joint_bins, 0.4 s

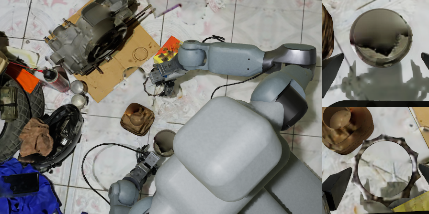R joints -59 51 -10 95 -3 -33 -40, 347 -109 108, 17 44 -88, 93 -35 1, 91. L joints 86 -50 4 -95 13 1 34, 145 64 59, 10 -66 -74, -99 -14 0, 100. Camera 78 116 1739, 12 -11 -99, -69 -72 0

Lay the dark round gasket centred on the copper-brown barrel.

141 144 105 123 112 128 121 213 128 128 128 128 128 128 128 255
